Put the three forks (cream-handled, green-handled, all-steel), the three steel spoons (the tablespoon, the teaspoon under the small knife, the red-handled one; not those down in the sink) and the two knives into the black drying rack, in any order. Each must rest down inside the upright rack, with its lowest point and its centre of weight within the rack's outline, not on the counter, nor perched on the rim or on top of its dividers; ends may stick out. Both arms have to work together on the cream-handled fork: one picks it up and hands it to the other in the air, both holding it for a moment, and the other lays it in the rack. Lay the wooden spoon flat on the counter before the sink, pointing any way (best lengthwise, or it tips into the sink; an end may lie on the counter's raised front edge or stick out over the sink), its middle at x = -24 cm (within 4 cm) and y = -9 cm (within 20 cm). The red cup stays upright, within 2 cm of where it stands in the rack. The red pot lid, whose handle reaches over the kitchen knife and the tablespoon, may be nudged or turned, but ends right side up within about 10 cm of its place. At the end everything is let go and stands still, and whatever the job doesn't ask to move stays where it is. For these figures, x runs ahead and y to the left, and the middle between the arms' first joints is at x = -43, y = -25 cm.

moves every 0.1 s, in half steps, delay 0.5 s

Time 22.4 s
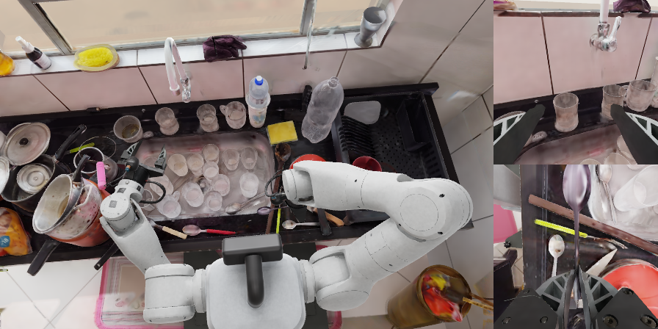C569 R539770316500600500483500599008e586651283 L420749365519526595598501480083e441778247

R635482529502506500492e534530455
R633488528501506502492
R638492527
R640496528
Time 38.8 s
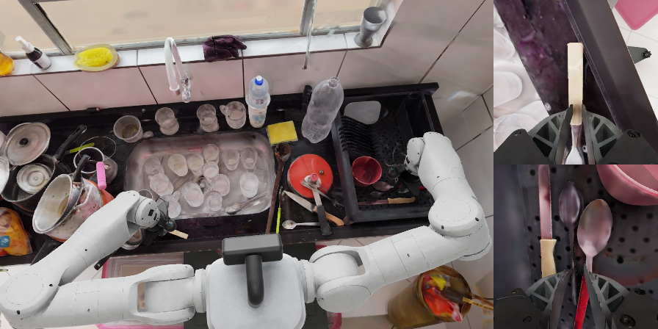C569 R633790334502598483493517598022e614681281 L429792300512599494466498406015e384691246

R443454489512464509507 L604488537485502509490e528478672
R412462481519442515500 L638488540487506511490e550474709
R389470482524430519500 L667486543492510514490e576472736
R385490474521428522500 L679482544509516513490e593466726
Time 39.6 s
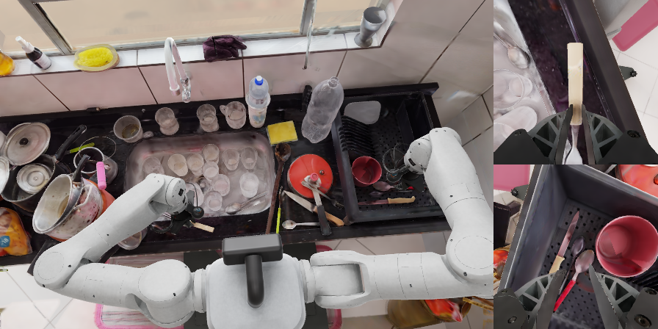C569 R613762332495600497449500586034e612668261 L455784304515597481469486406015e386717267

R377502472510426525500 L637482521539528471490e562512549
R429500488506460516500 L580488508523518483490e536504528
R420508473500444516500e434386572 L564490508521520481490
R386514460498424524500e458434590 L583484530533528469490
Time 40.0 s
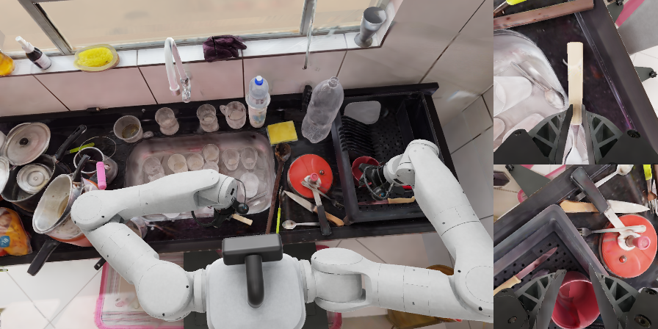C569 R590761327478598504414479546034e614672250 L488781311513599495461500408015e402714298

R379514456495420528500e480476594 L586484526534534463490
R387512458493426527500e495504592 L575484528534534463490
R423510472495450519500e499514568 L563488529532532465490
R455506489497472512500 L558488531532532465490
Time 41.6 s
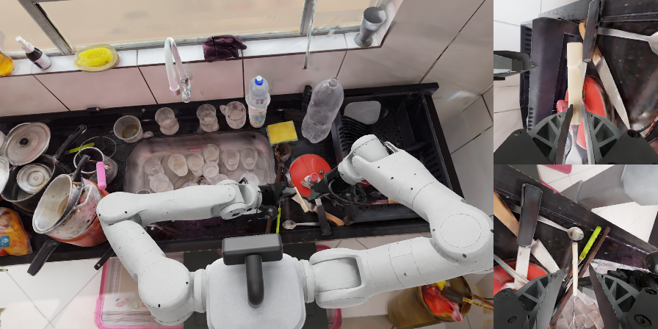C569 R550763319452585478423447465034e606662273 L540773328582553523453584475015e408731299

hold
hold
hold
hold
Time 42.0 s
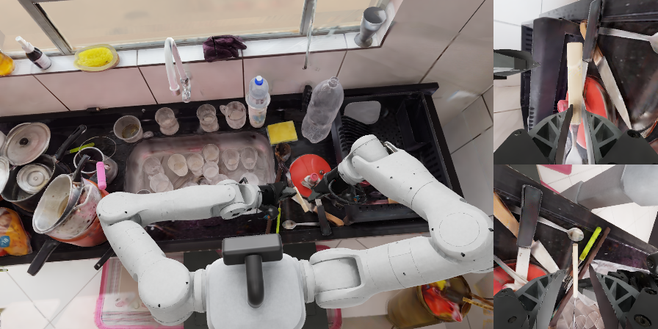C569 R550763318452585478423447465034e605661273 L540773328582552523453585475015e408731299

R491520496
R482540491
R481540487e476488537
R482534489e470482538
R488530489
R486526490
R491514496
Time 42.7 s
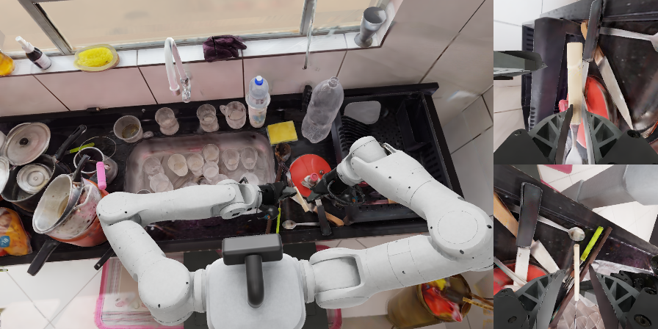C569 R549766318452585479422447465034e604661274 L540772328582552523453585475015e408730299

R496504499e492496508
R500500502500500500466e490494506
R500500500500500500466
R500500502500500500480
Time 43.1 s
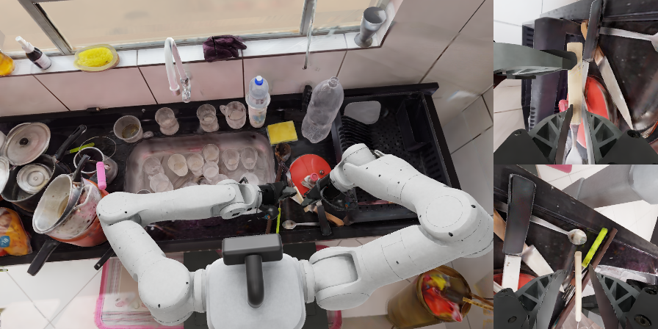C569 R546773316452585478423447465034e601660280 L540772328582552523453585475015e408730299

R501498502500500500493
R500498502500500500493
R500500502500500500493
hold
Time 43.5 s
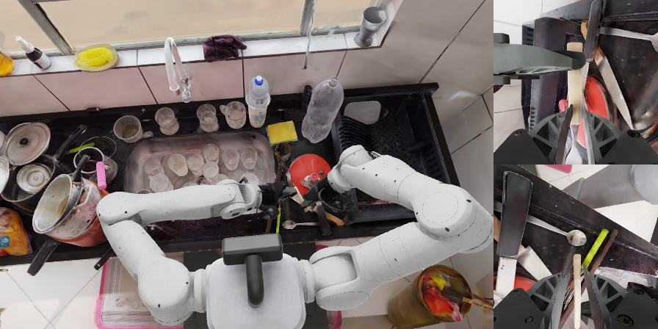C569 R545774315452585478423447465014e599660282 L540772328582552523453585475015e408730299

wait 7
L500500498500500500527
L500500498500500500527
L500500500500500500520
hold
hold
hold
hold
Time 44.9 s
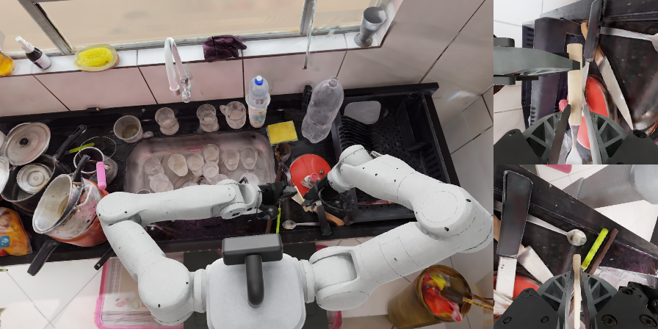C569 R545774316452585478423447465008e599660282 L540772328582552523453585476029e408730299

L479488495
L458474487
L424462491492492498540
L402456495485486494540
R527488507503502497493e484480490 L384464516472470489527
R554478514504506493493e482470475 L377472530459458483508
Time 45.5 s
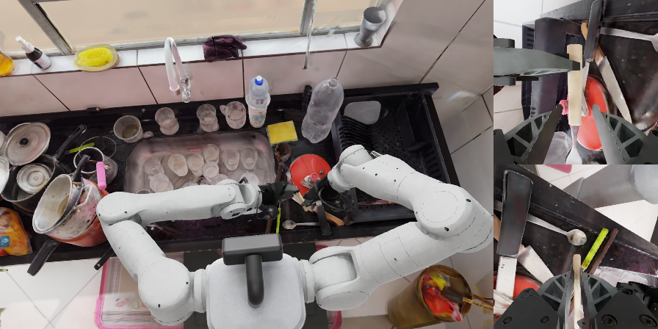C569 R545774316452585478423447465008e599660282 L540772328582552523453585475041e407730298

R592468528506510485493 L372482533453454482500e444468380
R613460535508512484493 L371484537451452481500e458464384
R628458541511516482493 L369488535449452483500
R634462541509518480493e477476476 L369486536449452483500
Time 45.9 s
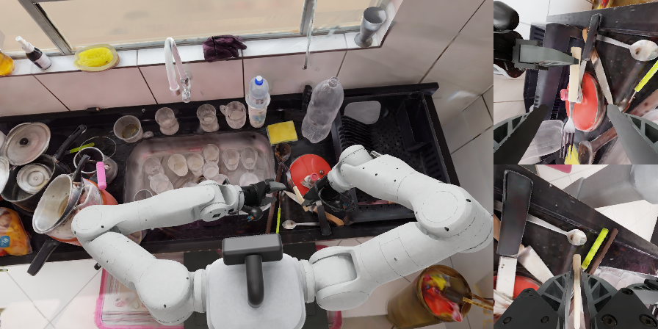C569 R545774316452585478423447465008e599659281 L524764326582551524459584464078e395724286

R638470542507516479493e474480497 L368484538449452481500
R642478541508516477493 L368482538451450481500
R643490539505516479493 L373482537453452484500
R641494538505516479493 L378482535455456484500
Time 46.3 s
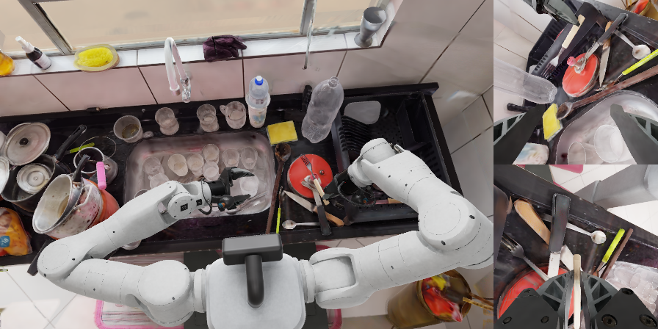C569 R564767321459590484416456468008e596654275 L499759332580550532488568427082e384716263

R641500538505516479493e503514538 L397482531462462486500
R641500538505516479493e503520544 L415484526470468488500
R644508535504516478493 L440488518480478491500
R642516534505516479493 L455492513485484494500
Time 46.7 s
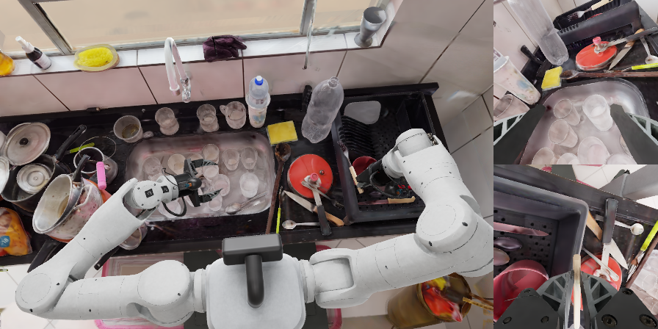C569 R592761329472596493407471475008e594651273 L474756339575552540525533409082e382707248

R623544529504514483493 L478496505492492498500
R607568525502512484493 L493496502
R561596512500506492493
R524610504
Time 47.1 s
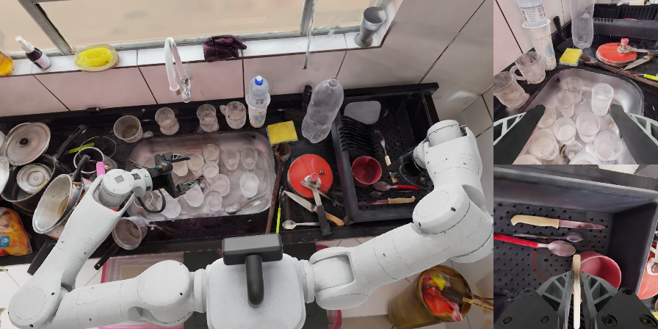C569 R621761338487599500402487484008e596655280 L454753344570556544550505413082e382704242

R502594499
R500568498
R500548500
R500540498
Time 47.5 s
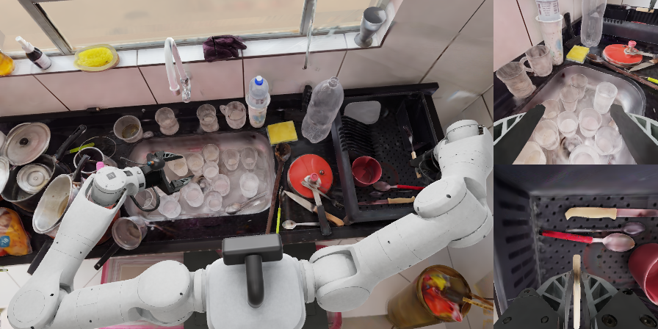C569 R644771344499600503400499493008e602666287 L450753346569557544554500416082e382704241

R502522499500502498514
R502508499500502498512
R499502498500500500509
hold
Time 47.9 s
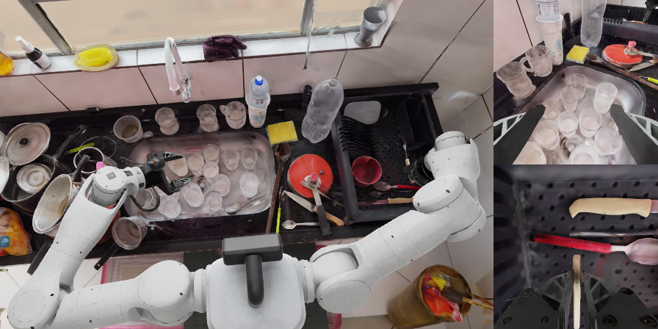C569 R645788344499600503400499493008e607676291 L450753346569557544554500416082e382704241

hold
hold
hold
hold
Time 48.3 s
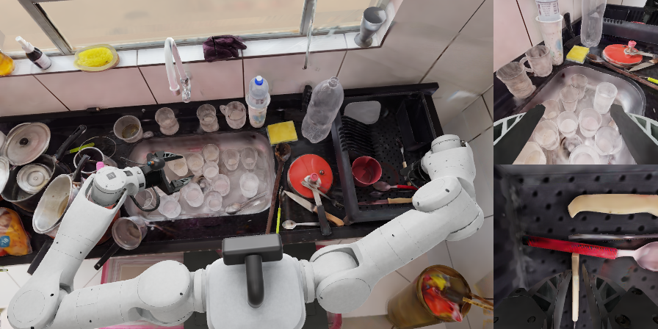C569 R645792344500600504400500494018e608678292 L450753346569557544554500416082e382704241

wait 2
R500472500
R500444500
R493408504
R483388502
R449388505500504500513
R421400502500506500513
R390434503500506500507
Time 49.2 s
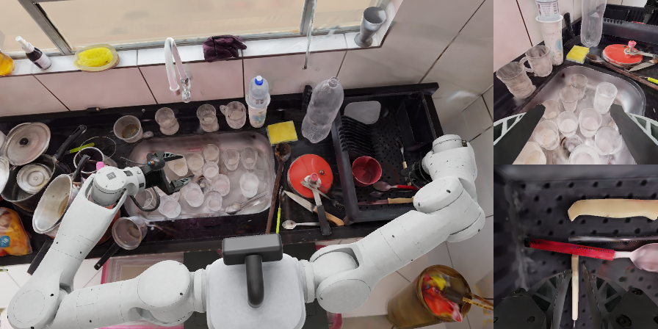C569 R645789343500600503400500494019e607676290 L450753346569557544554500416082e382704241

R374462501500506500500e429434488
R360486497500504502500e419444502
R367496495498506500500
R363502494496506501500
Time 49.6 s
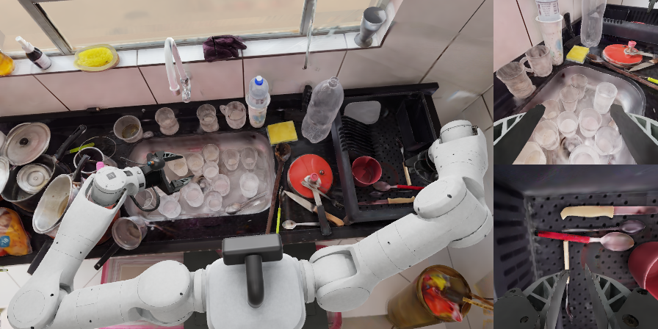C569 R638768344500600503400500496027e599663286 L450753346569557544554500416082e382704241

R363500496496506501500
R363502496496506499500
R365502496498504500500
R367508495498504500500
